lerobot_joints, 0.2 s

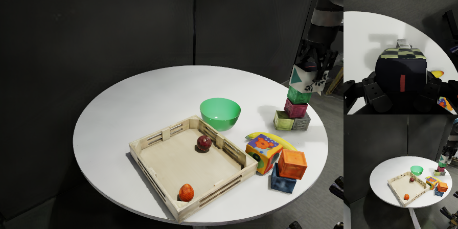R joints -218 -75 103 -118 -90 79, 520 -235 220, -1 1 -100, -89 45 1, 70. Camera 208 521 555, 69 -45 -57, -57 -82 -5
{"j1.pos": -218.0, "j2.pos": -75.1, "j3.pos": 103.0, "j4.pos": -117.5, "j5.pos": -90.0, "j6.pos": 78.7, "grip.pos": 82}

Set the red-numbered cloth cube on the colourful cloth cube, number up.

{"j1.pos": -217.8, "j2.pos": -75.4, "j3.pos": 103.2, "j4.pos": -118.0, "j5.pos": -90.0, "j6.pos": 78.2, "grip.pos": 34}
